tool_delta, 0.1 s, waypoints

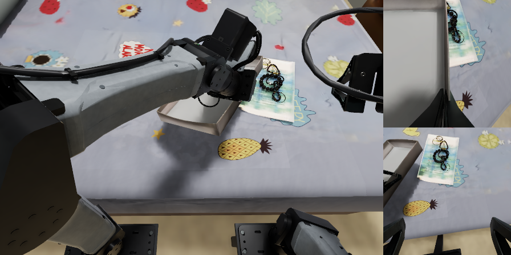R 270 220 192, 11 79 61, 99 -5 -12, 98. L 135 389 336, 55 73 40, 81 -36 -47, 3. Camera 559, 1 87 50, 100 -1 0

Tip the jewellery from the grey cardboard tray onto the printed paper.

R501500500501499499500 L480470486508504517497
